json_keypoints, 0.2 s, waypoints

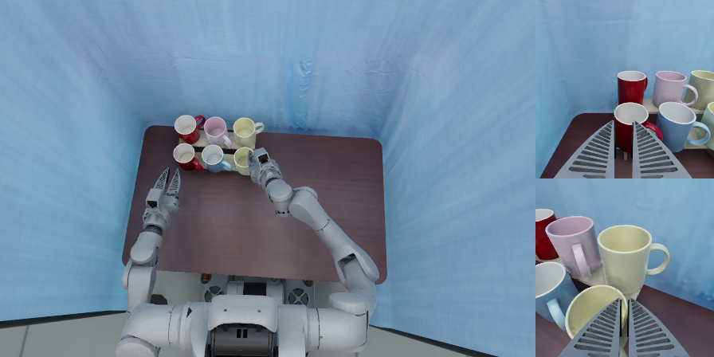R 577 17 141, 70 32 -64, 41 -91 0, 9. L 474 299 190, 92 -6 -39, -6 -100 0, 24. Camera 67 -41 1412, 31 0 -95, 2 -100 1
{"right": {"points": [492.5, -20.7, 217.8, 570.7, 30.7, 141.3, 582.7, 4.1, 141.2]}, "left": {"points": [363.6, 306.1, 236.5, 472.7, 277.4, 189.9, 475.3, 321.6, 189.8]}}

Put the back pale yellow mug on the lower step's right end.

{"right": {"points": [492.0, -19.3, 216.8, 567.8, 39.5, 141.2, 586.6, -2.9, 141.3]}, "left": {"points": [364.1, 306.1, 236.7, 473.1, 276.3, 190.0, 475.9, 322.6, 189.9]}}
